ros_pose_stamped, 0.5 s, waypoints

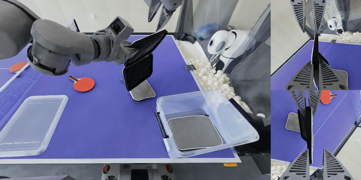R 581 -62 482, 57 12 -81, 61 61 51, 46. L 511 28 405, 79 -45 -42, -61 -63 -48, 14. Base. Head 0 48. Camera 50 25 650, 66 -1 -75, -1 -100 0
right_pose: {position: {x: 0.5808, y: -0.0623, z: 0.4824}, orientation: {x: 0.403, y: 0.863, z: 0.182, w: 0.245}}
right_gripper: {position: 0.0457}
left_pose: {position: {x: 0.5115, y: 0.0276, z: 0.4051}, orientation: {x: -0.722, y: 0.432, z: -0.540, w: 0.010}}
left_gripper: {position: 0.0142}
base: {forward: 0.0000, left: 0.0000, turn_left: 0.000}
head: {pan: -0.002, tilt: 0.846}

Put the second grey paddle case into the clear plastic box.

right_pose: {position: {x: 0.6587, y: -0.0749, z: 0.5651}, orientation: {x: 0.435, y: 0.840, z: 0.226, w: 0.233}}
right_gripper: {position: 0.0143}
left_pose: {position: {x: 0.4547, y: -0.0302, z: 0.4732}, orientation: {x: -0.689, y: 0.497, z: -0.523, w: -0.065}}
left_gripper: {position: 0.0000}
base: {forward: -0.0001, left: -0.0001, turn_left: 0.000}
head: {pan: 0.000, tilt: 0.840}
